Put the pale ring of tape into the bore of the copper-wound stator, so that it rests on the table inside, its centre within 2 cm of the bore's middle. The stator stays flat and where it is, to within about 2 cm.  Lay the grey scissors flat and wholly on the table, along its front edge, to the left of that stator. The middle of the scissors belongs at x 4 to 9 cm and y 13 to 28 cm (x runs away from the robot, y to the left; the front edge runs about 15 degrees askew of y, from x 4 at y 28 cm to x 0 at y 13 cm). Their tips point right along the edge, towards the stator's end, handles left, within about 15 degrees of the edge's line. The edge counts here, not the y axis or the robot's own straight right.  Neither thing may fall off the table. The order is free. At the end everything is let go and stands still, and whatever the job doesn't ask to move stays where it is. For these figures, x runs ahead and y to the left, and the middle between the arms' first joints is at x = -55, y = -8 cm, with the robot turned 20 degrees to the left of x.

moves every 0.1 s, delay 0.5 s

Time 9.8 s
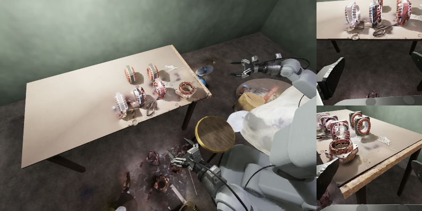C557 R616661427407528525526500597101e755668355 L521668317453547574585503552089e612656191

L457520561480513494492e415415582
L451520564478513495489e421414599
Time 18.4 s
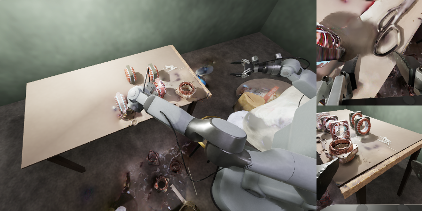C557 R616661427407528525526500597101e755668355 L492693371504594534586514450044e553602285

L485499487496499506494
L493500492497500503500
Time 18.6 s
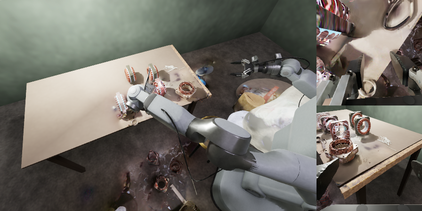C557 R616661427407528525526500597101e755668355 L481692362490596525584522450034e552599283

L497501497
L499500500
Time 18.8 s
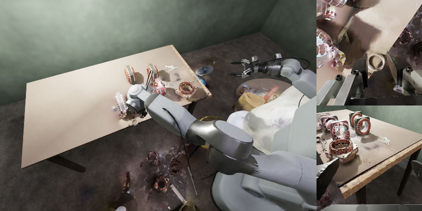C557 R616661427407528525526500597101e755668355 L474691358479596520582528450025e552598281

hold
hold
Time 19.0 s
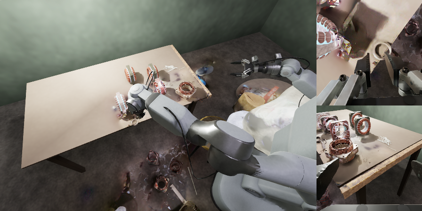C557 R616661427407528525526500597101e755668355 L470690355474595517581531450020e552597280

hold
hold
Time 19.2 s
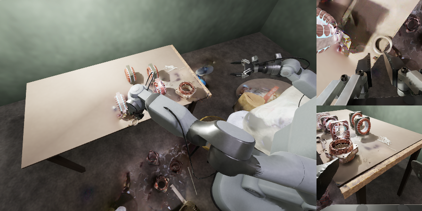C557 R616661427407528525526500597101e755668355 L469690354473595516580531449019e552597280

hold
hold
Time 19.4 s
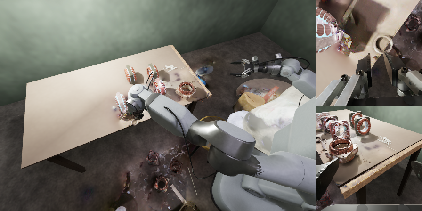C557 R616661427407528525526500597101e755668355 L469690354473595516580531449019e552597281

hold
L498510502
L496519504
L495530505
L493534506
L494525503
L496515501
L497504500501499500481
